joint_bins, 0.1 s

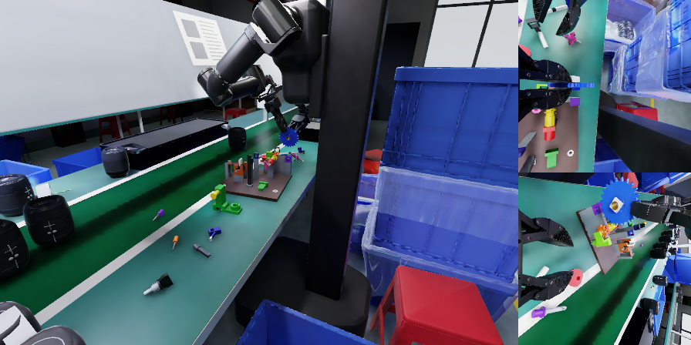R joints 45 -22 -31 -94 -4 -27 76, 146 -325 151, 35 74 -57, 90 -43 0, 45. L joints 127 175 87 -109 -16 18 -84, 95 -163 236, -45 -13 -88, -12 99 -8, 8. Camera -341 1039 533, 40 -83 -38, -90 -43 0

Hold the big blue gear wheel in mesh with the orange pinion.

128 128 128 128 128 128 128 111 128 130 118 140 130 122 137 0
